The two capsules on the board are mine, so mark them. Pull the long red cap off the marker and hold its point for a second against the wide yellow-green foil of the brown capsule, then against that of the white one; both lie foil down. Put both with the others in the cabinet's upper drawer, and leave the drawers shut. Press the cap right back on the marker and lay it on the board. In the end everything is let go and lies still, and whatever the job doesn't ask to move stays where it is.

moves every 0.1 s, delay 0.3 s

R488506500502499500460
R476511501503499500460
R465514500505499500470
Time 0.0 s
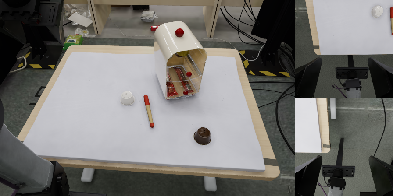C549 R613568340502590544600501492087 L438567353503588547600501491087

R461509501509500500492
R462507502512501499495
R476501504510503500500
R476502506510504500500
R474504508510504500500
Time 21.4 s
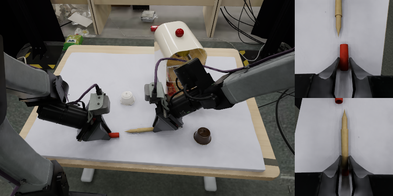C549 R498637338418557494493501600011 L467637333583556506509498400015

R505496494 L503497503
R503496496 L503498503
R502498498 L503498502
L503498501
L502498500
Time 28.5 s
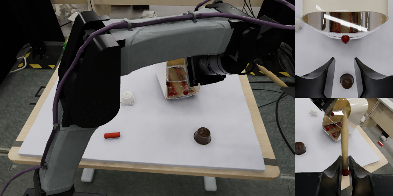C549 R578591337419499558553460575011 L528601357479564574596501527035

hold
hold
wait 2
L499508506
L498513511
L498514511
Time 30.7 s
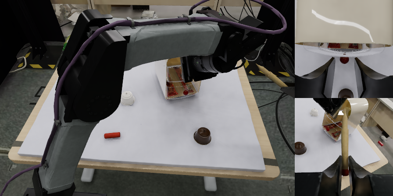C549 R578591337419499558553461575011 L526606366478562576596500527035

L500507501497501500500
L500504501
L501501500
hold
hold
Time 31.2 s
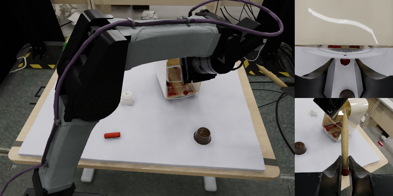C549 R578591337419499558553461575011 L526608367478563574596502526035

hold
hold
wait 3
L501498500500500500465
L502498501500500499465
L502497489500500500483
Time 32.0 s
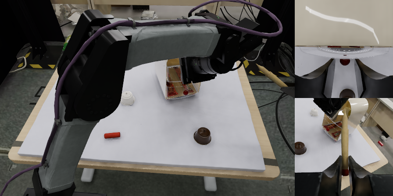C549 R578591337419499558553460575011 L526609366479564574597502526035

L502495478500500501485
L504498469500500503485
L506500462500499503485
L508503458499500504490
L508505459499500504490
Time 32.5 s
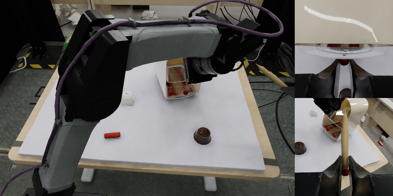C549 R578591337419499558553460575011 L527609363478564574596502527016

L505506470499499504490
L504506473499499504490
L503507475499499503490
L503507474499500503490
L502507477499501504490
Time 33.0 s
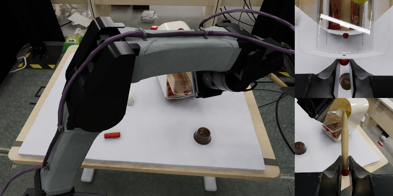C549 R578591337419499558553460575011 L530609352477563574596503527016

L502504480499501503490
L502503482499501502490
L503501483499501501490
L503500483
L503498484500501500490
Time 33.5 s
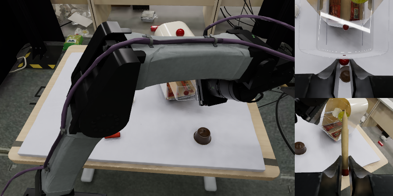C549 R578591337419499558553460575011 L532609347477563574596502528016

L504497484
L504496486500502499490
L503496488
L502497491
L502497492
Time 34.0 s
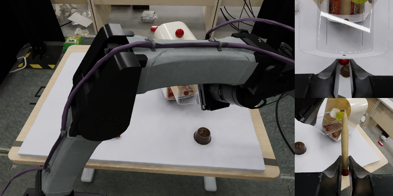C549 R578591337419499558553460575011 L532609343477564574596502528016

L502497492
L502497492
L502497492
L501497494
L500497497
L499497499
L498497501
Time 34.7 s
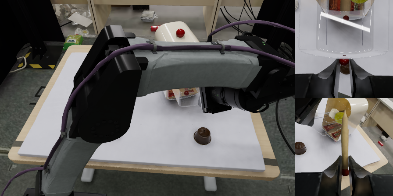C549 R578591337419499558553460575011 L533609341478564574596502527016

L498497501
L499497501
L499497501
L499497501
L499497501
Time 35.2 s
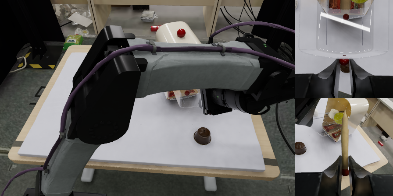C549 R578591337419499558553460575011 L533609341479564574597502526016

L499497501
L499497502
L499498501
L499498501
L499498501
L499498501
L499498501
L499498501
L500498501
L500498501
L500498500501499500530
L500498500501499500530
L500498501501499500524
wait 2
L499502500
L498503500
